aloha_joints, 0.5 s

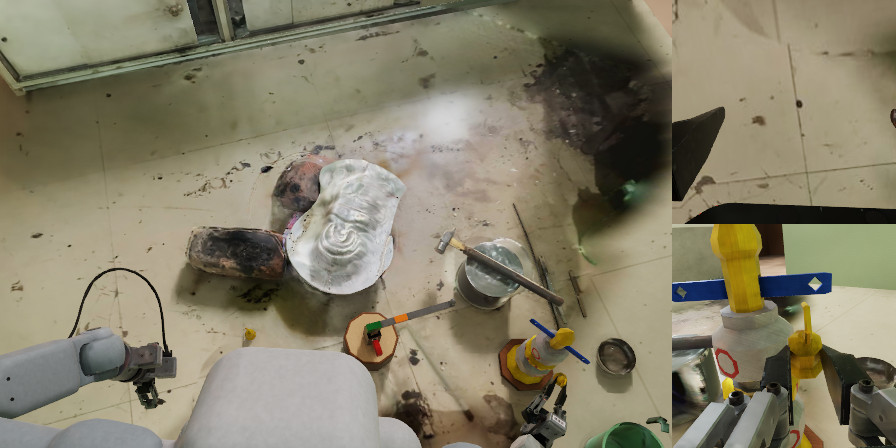R joints -109 61 30 86 40 46 21, 255 -549 215, 85 -51 -11, -52 -85 -4, 21. L joints -1 -7 89 -106 -18 19 26, 227 363 135, 4 -17 -98, -99 -17 -1, 101. Camera -7 -37 1476, 45 1 -89, 5 -100 2
[-0.018, -0.129, 1.559, -1.856, -0.317, 0.338, 0.455, 1.00, -1.900, 1.061, 0.527, 1.495, 0.690, 0.810, 0.370, 0.20]

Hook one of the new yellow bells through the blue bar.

[-0.018, -0.129, 1.559, -1.856, -0.317, 0.338, 0.455, 1.00, -1.794, 1.153, 0.668, 1.391, 0.638, 0.752, 0.220, 0.00]
